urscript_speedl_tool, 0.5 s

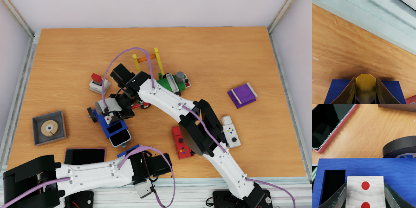R -169 808 291, -62 70 -35, -49 0 87, 36. L -69 833 120, -11 96 24, -88 2 -47, 20. Camera 863, 1 92 40, 100 -1 0

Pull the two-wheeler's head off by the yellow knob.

speedl(in_tool([0.004, -0.004, 0.004, 0.00, 0.00, 0.00]), a=5) # right
rq_move(198) # right
speedl(in_tool([0.000, -0.002, -0.002, 0.01, 0.00, 0.00]), a=5) # left
rq_move(210) # left
